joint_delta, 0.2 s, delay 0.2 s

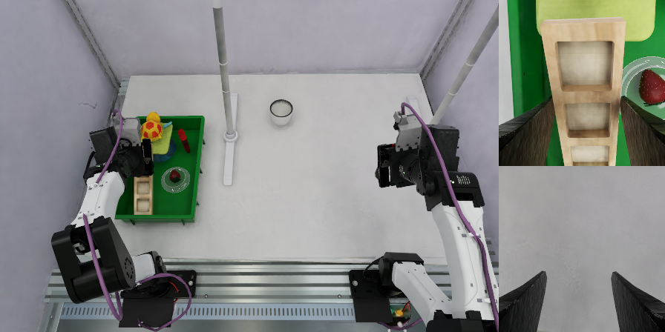R joints -3 50 53 -49 -10 -9, 237 -293 199, 70 13 -71, 18 -98 0, 54. L joints 16 73 43 -16 12 13, 324 375 104, 71 -1 -70, -1 -100 0, 54. Camera -171 20 941, 50 4 -87, 1 -100 -4

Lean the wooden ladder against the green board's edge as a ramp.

R500500500500500500501 L496512504502496507480
